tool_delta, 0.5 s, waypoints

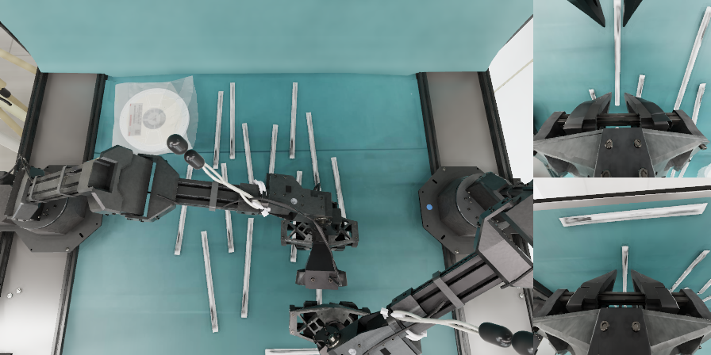R 116 753 -57, 2 98 21, -100 1 3, 26. L 112 750 73, 9 98 -20, -99 9 3, 26. Camera 796, 0 96 29, 100 1 0

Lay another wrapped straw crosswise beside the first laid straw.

R505503531500501501501 L492500532501501501501
